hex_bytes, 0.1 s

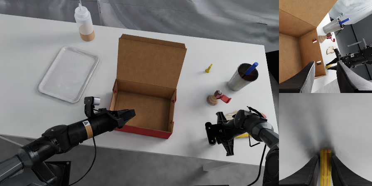R 349 837 190, -7 100 -1, -9 0 100, 17. L -6 650 224, 83 31 45, 48 -82 -32, 31. Camera 851, 4 91 41, 100 -5 0

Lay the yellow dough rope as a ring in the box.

800800800800800800FFF800800800800800800AE8
